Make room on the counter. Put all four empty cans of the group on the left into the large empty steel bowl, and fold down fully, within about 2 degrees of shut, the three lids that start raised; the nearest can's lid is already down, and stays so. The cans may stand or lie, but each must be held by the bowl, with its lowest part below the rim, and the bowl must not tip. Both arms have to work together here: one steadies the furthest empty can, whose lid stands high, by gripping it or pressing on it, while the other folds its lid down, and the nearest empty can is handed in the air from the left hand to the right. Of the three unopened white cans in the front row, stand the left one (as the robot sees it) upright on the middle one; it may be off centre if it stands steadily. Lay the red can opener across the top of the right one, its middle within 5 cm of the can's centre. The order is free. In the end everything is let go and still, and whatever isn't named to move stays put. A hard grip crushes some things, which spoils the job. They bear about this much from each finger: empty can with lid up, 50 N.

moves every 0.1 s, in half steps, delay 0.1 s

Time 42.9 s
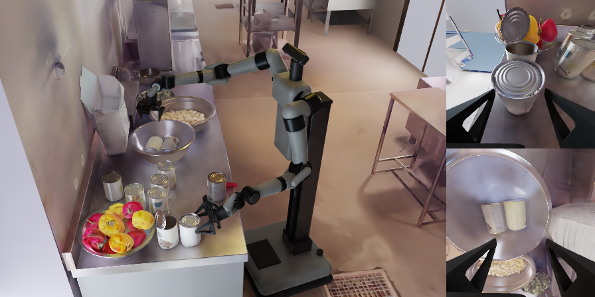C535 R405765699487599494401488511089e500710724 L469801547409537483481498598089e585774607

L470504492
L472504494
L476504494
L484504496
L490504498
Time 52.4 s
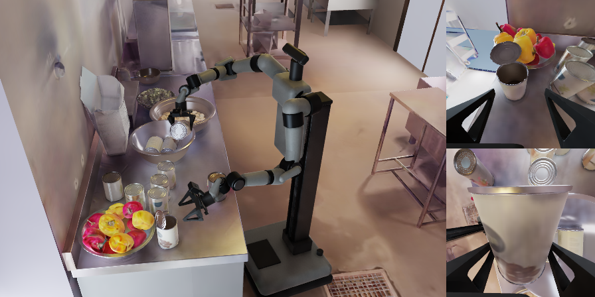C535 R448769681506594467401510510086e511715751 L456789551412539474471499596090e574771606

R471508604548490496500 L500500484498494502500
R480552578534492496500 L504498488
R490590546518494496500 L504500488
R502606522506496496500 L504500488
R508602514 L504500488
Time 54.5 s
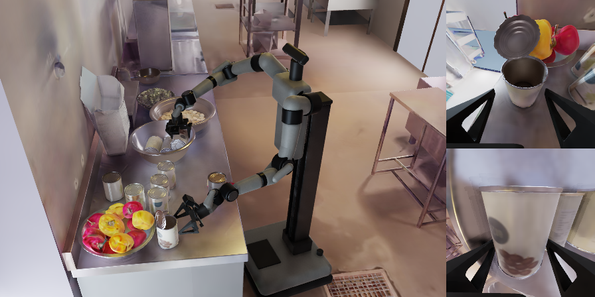C535 R443795702510600498401510505089e509717747 L451800544413538468465500594090e565766606

R498458502 L470500502
R498438500 L470498502
R498418500 L470496500
R496400482496502504500 L472496498
R498398468494502508500 L472494496
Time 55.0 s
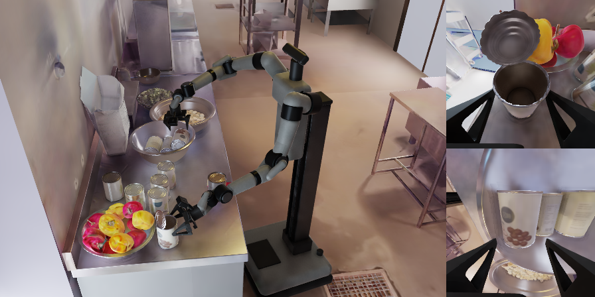C535 R441780702508600497400508505089e509711748 L444801543413538469466500594090e557760605

R504422470494502506500 L474494498
R504444478494502504500e504462500 L478494500
R506476494e504470498 L482492500
R502492502 L486494502
R500500506 L492496504500502500490
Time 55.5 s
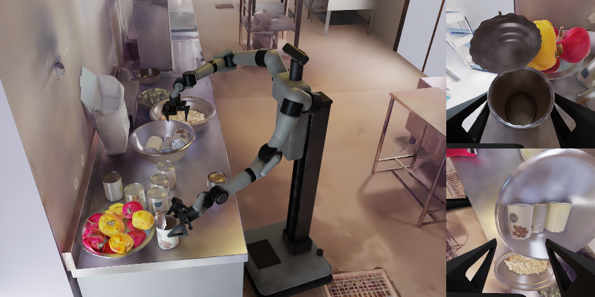C535 R440765696503600493400503505089e510702748 L440801541413538468466500594090e550753604

R504504504 L494498504500502500490
R504502502 L498500502502502500495
R504502502 L498500504502502500495
L498500504502502500495
L498500502502502500505
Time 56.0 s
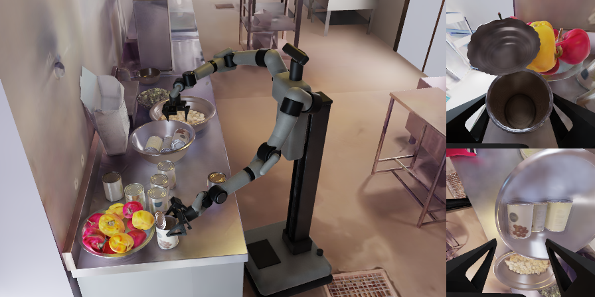C535 R441765696504600493400504505089e510702748 L439800541413537469466500594085e549751604

hold
hold
hold
hold
R500486484492504496460 L508474504
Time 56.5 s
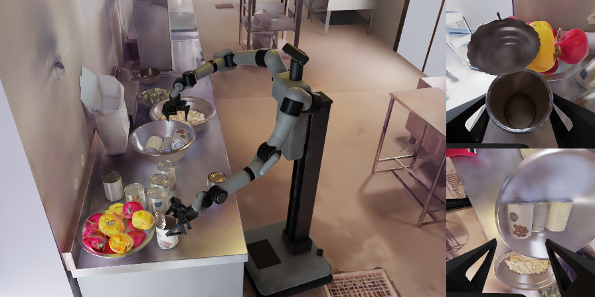C535 R441765696504600493400504505089e510702748 L439800541412538470467500594085e550752604

R502472466484508494460 L516450506
R502448434472514488460 L530426530496510500500
R508436412464516482460 L548430552496518494500
R509428402460516482461 L548430574496524492500
R511426400458516482478 L544430582496528492500
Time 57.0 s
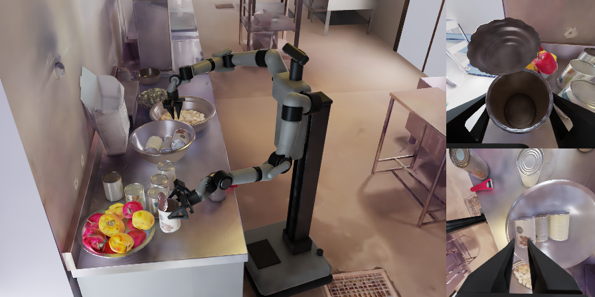C535 R441755684510595472402515516013e507702744 L443781550410537477476501597085e563762602

R511426400458518480500e480500462 L540426590496534494500
R511430400458518478500e480504460 L535428596496536494500
R505428402458518482500 L531438606494540492500
R505422400458518482500 L527448614494544490500
R508438408460516480500 L523458618494546490500
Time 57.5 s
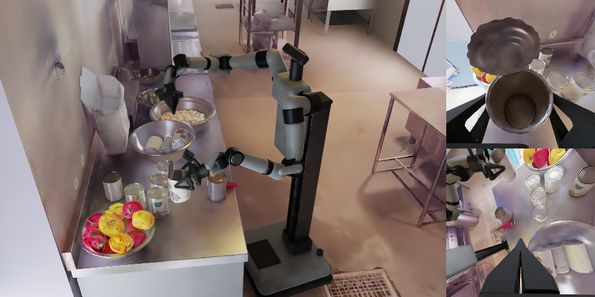C535 R442734660516576437410538523000e503705735 L452761574409542505507505600085e574762595

R512448412462516480500 L519464622494548490500
R508462432472512486500 L515456626494550492500
R510476448480506490500 L515456624494550492500
R508488470490502494500e498506486 L515460620492548492500
R504496488e500492502 L515462616492548492500
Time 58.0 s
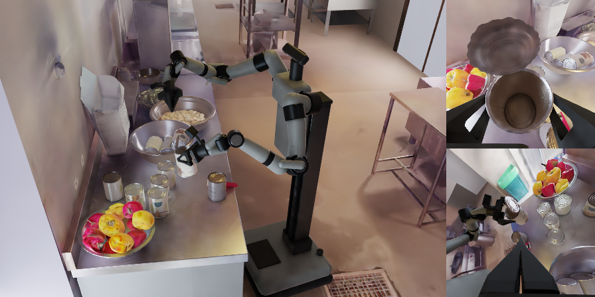C535 R443723644515556419419554522000e499713725 L457752606423550540549507587085e575753586

L512468588494536494500
R494496504 L506476558496524496500
R498496500 L504492526498512498500
L502502508
L500506500
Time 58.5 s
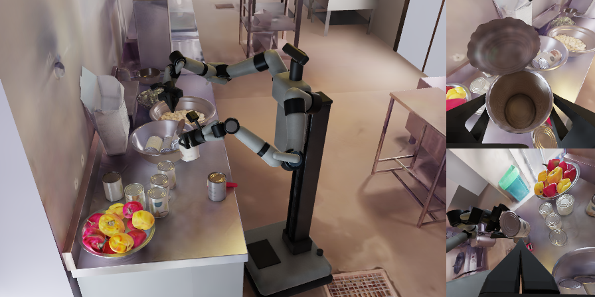C535 R443723643516556418419555522000e499712725 L459746623436554555568507573085e570744583

L500504500
hold
L502502502
L502504502
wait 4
R502512482
R506524462
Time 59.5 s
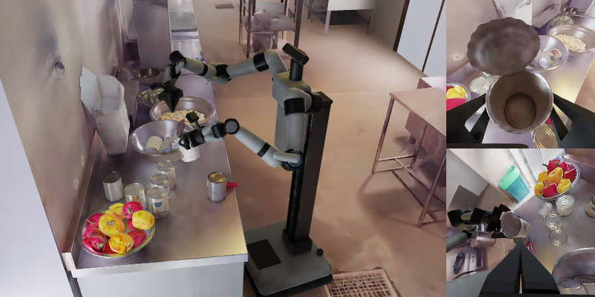C535 R443723643515556418419554522000e499713724 L459747623436555555569507572085e570744583

R516538440
R518546432
R522538440e500528468
R526528448e502524474
R536512464
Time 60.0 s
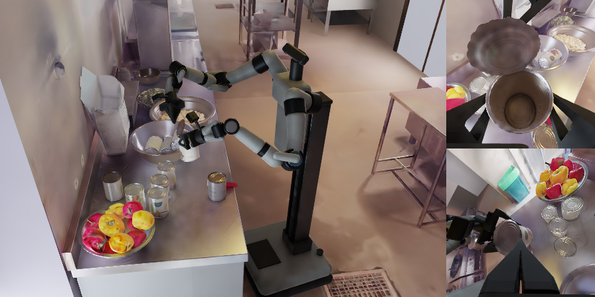C535 R446730630514555418419554522000e499720717 L459747623437555555569507572085e570744583

R546504472
R550502476
R550512476
R546524478
R538530482
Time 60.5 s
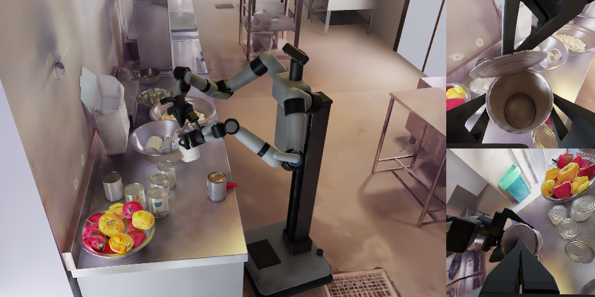C535 R456731624514555418418553522000e500729712 L459747623437555555569507572085e570744583

R532534484
R528536486
R520534488e504512514
R516532490e500498522
R502530500
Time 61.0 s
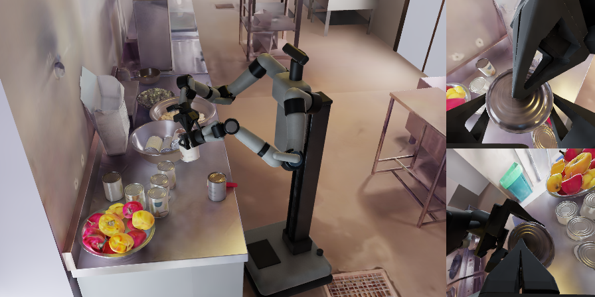C535 R463738620516554418419555520000e502736712 L459747623437555555569507572085e570744583

R494528504
R500532498
R500536500e498484528 L500494502
R498532502e498484526 L498494502
R496526510506500498500 L498488508
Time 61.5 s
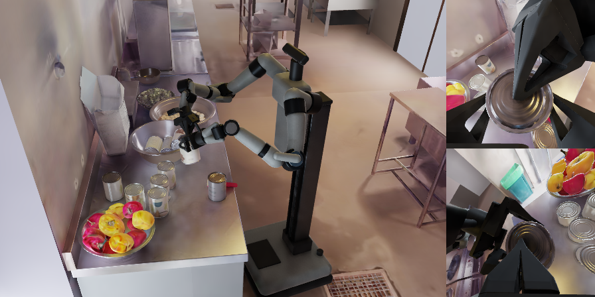C535 R463741618516553417418554519000e502734716 L459749621437556554568506573085e571744583

R498520506 L498484508
R498522506 L498486506
R498522506506502498500 L498488504
R498522504 L498490504
R498522504 L498490504
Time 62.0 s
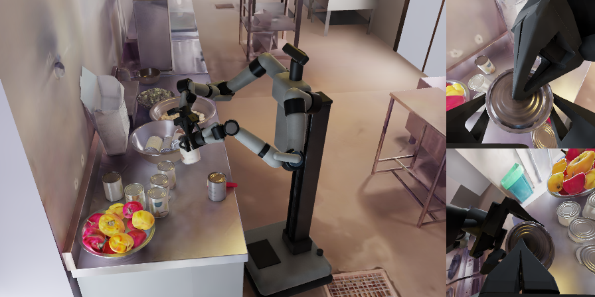C535 R463741619516553417418554519000e502733718 L459749622437556554568506573085e571744583

R498524504506502500500 L498492504
R498524506506502500500 L498492504
R498502514 L500492504
R498482526 L500492504
R502480544496504506540e504494552
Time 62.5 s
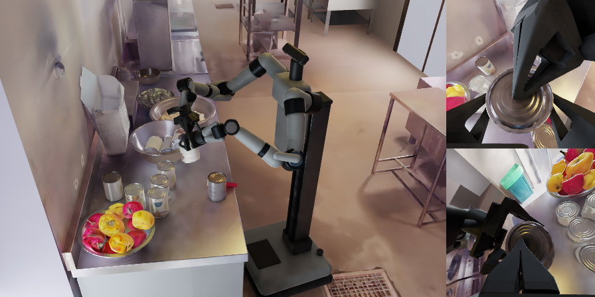C535 R463739620515553417418554520000e503734720 L459747623437555555569507572085e570744583

R504484558488506514540e518512586 L500508490
R506510578476512522540 L502518488500496494500
R512530582466514528540 L502520490500498494500
R520562564464514526540 L502518492
R516580542466514526533 L502512496
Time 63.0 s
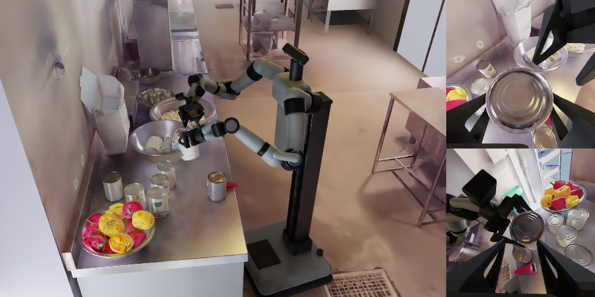C535 R464735635498534406410540517065e512744739 L458745623436554555569508572085e570744583

R518590514464512528517 L502506498
R518596496462512528506 L500504500
R518598486464512526500
R520592482464510524500
R512568488472508520500
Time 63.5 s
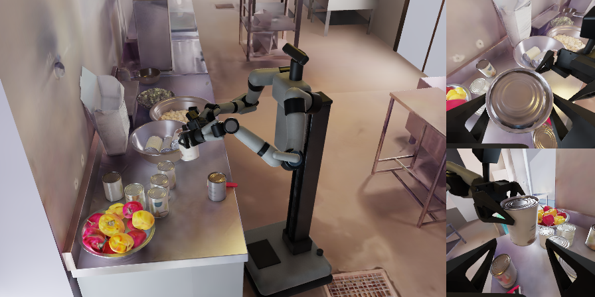C535 R466755636480498402404520519089e537765746 L458746623436554555569508572085e570744583

R512550490480504512500
R508520492490502508500
R506506492
R506500496
R506500496
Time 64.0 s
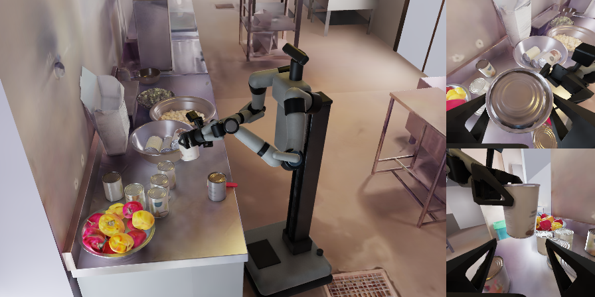C535 R466763635476484404403515521089e545772741 L458746623437554555569508572085e570744583

R506502496
R506502496
R506502496
R504500496
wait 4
R494496478
R488490458
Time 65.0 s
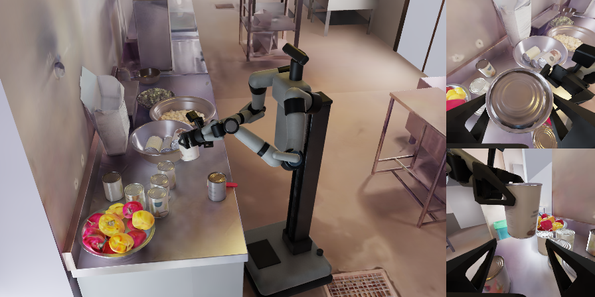C535 R467764634477484404403514520089e545773740 L458746623437554555569508572085e570744583

R480482452
R474482458
R480490462
R484494466
R484494470
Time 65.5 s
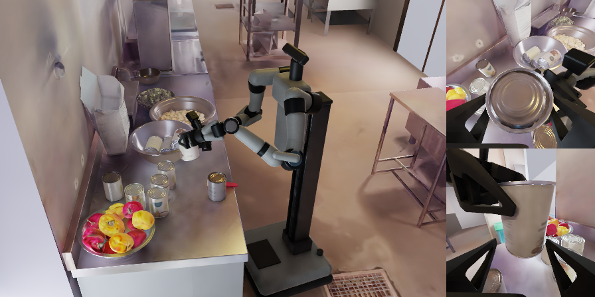C535 R465761623479483404403514519089e540773732 L458746623437554555569508572085e570744583

R484492468
R488492470
R490490474
R492492482
R492494488
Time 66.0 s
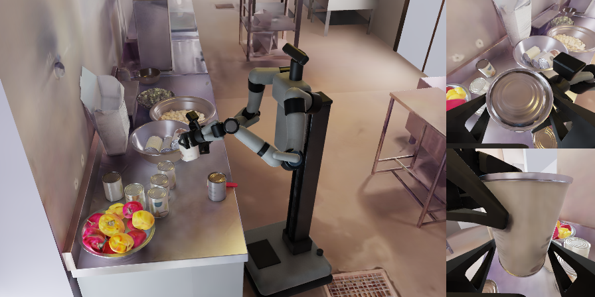C535 R463760617478483404403514520090e536773727 L458746623437554555569508572085e570744583

R494498494502500498490
R496500498502500498490
R496498500500502500493
R496500500500502500494
R498500500500500500494
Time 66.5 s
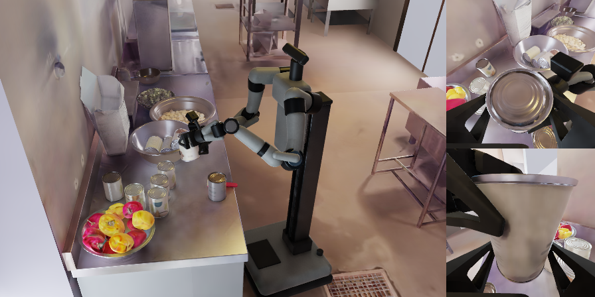C535 R462760615478484404403514520086e536773726 L458746623437555555569507572085e570744583

R498498500500500500504
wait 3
L502500498500500500514
L502500496500500500505
L516494486
L528492474
L540490460
L548494456
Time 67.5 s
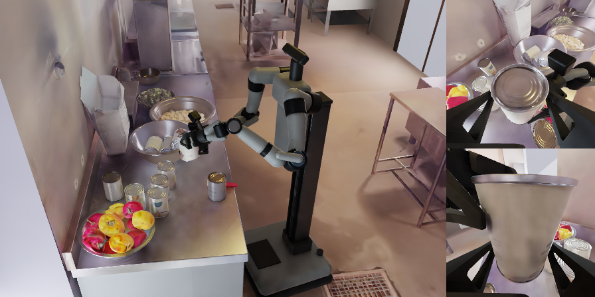C535 R462759615478484404403514520086e535772727 L462744619436554555569508572089e573744581

R490504522510500498500 L534520442504490502500
R480506546518498498500 L518544432506480504500
R462504584530498502500 L482582438508472502500e530546520
R455504604540496502500 L450594448508466506500e504550532
R457506614544492502500 L436598452510464508500
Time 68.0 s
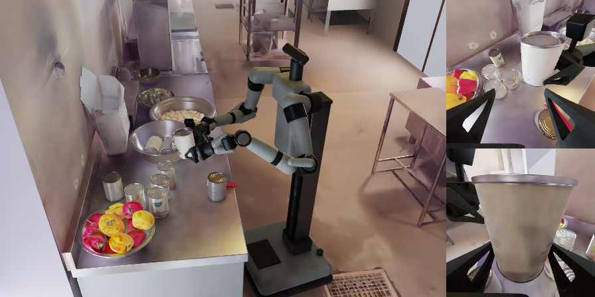C535 R457762627478500402403512522086e532767735 L464753604427551547557507582089e583750582

R457506616546492502500 L436594454510464508500
R457508616546492500500e474428566 L436596454510464508500
R455504616546492500500e476426556 L434590456510464510500
R455504614544492500500 L438588460510466508500
R451508620546494500500 L442584464510468508500
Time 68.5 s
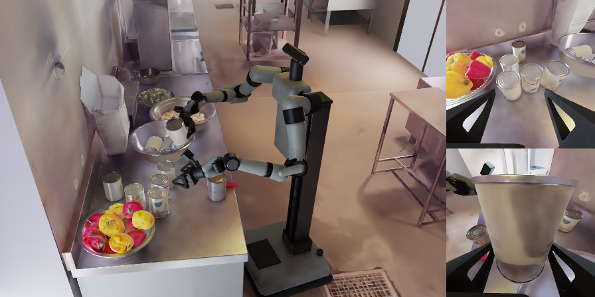C535 R445763656484537409402504519086e524750753 L448777592412541525529504596089e576762594

R447510626548494502500 L456558472506476506500
R447504624546494502500 L468540482504484504500
R449502622546494502500 L482514490502490504500
R453504620546494500500 L492500494
R451502618546494500500 L496492496
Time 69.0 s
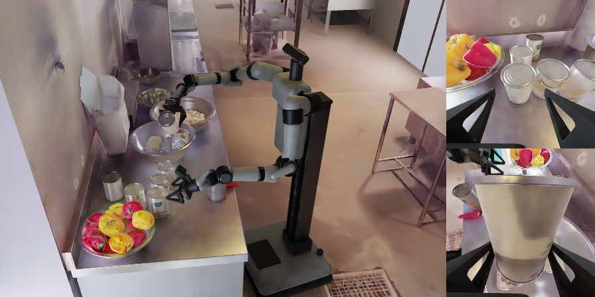C535 R432767688488571431401498514086e519730760 L440790587409538514514499599089e569766603

R447498620544494502500 L498494494
R449502616542494502500e480472482 L498494494
R453512612542494500500e478484476 L498494496
R468558574528494498500 L498494496
R480594544514496498500 L498496496
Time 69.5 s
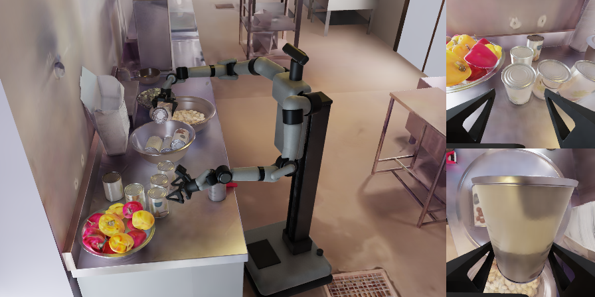C535 R419770719489592462401492508086e514721757 L440790587408538513513499599089e569766603

R496604518504498496500
R502596508
R500564502
R500544500
R500534498
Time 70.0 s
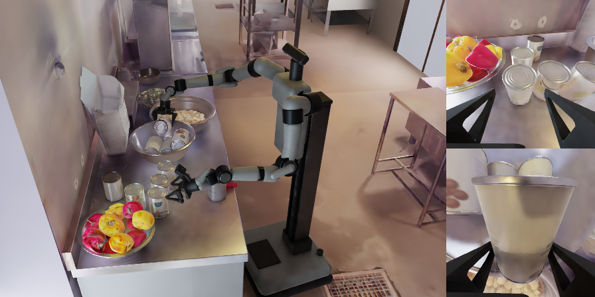C535 R418791723492594466400494507086e512728752 L440789587408538512513499599089e569766603

R500534498
R502524500
R502512500
hold
hold
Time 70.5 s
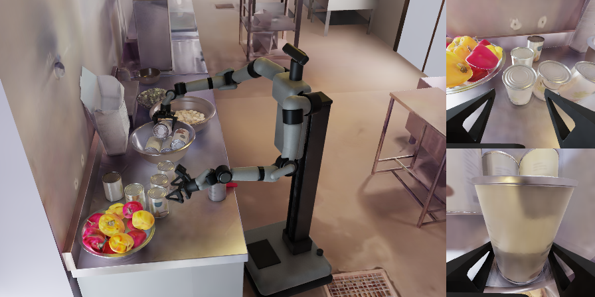C535 R418796723492594466400494507086e512730750 L440789587408537512513499599089e569766603

hold
R498500502502498502514 L494522500
R500500502502500502505 L488546500
R500498502 L484560506
R502496502 L478554510
R504488510 L472530518
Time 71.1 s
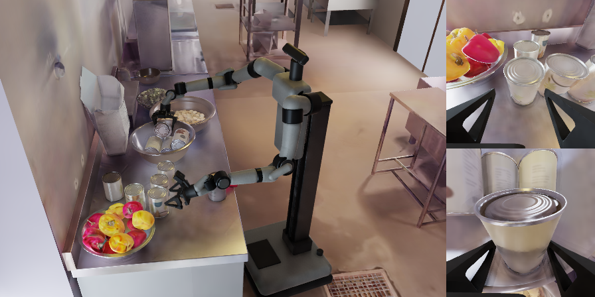C535 R417795723491594466400492506089e512730750 L437798584408537510511500599089e566765605

R506478512 L472512518
R506468514 L474502516
R508464518 L476504514
R516438514502500496500 L476504512
R522416510 L474502512
